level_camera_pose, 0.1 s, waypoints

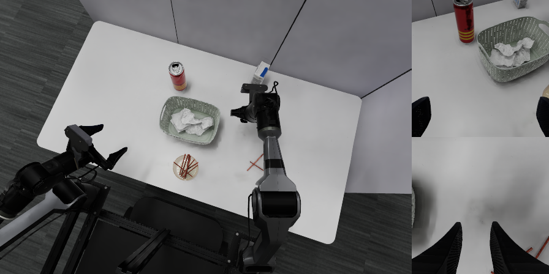R 147 825 254, -4 99 14, 100 4 -3, 25. L -289 719 152, 53 62 58, 75 -1 -67, 99. Camera 945, 0 98 22, 100 0 0
R537706314496599514600504497025 L428680288553562558575499433099

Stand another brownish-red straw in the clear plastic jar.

R551714309496600507599504489025 L428680288553562558574499433100
